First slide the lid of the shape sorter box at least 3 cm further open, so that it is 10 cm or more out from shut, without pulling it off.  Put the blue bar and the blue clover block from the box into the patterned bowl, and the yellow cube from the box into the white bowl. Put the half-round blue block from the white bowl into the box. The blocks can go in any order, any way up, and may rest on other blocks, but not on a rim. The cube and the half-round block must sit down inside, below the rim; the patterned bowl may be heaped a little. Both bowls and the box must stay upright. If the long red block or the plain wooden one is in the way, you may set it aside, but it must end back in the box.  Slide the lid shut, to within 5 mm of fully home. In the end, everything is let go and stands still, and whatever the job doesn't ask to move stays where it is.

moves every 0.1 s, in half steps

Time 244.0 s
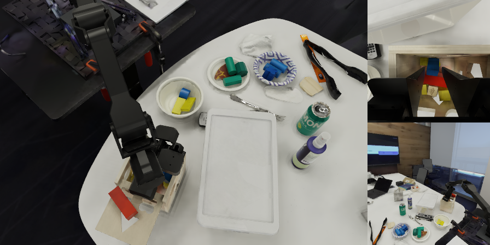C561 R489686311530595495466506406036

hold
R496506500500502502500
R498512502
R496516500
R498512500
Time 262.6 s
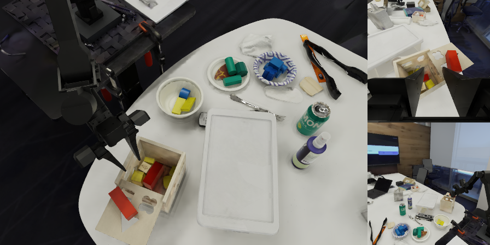C561 R471661306551564442426498433038

R422506422498506498500
R445504444498504498500
R477506475
R492502492
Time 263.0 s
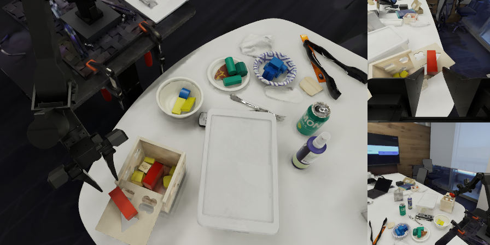C561 R458662294550562439423499436038

hold
hold
hold
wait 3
R500498500500500500508
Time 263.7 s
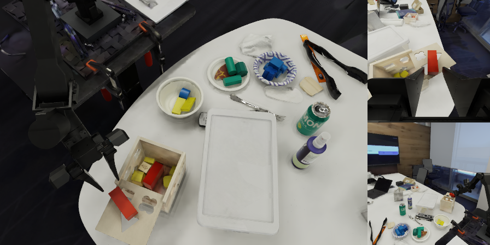C561 R459662294550562439423499436040

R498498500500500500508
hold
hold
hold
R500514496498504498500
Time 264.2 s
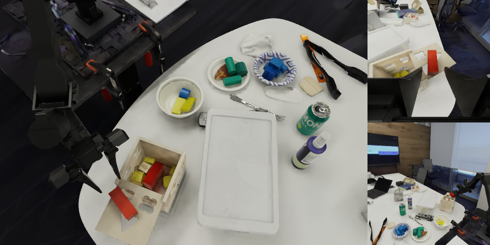C561 R459662294550562439423499436047

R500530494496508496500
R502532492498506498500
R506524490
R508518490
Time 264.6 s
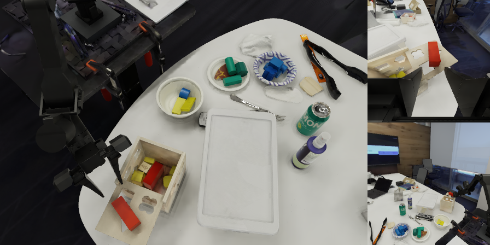C561 R459667293549560437421499439047

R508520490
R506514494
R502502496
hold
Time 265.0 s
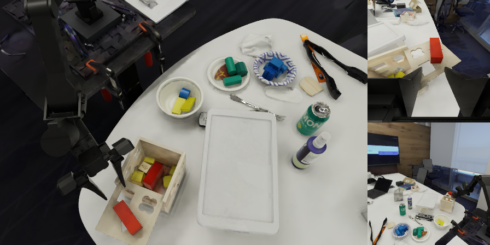C561 R460670292549561437421499438047

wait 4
R502498484500498498500
R505496470498496498500
R509498468
R513500476
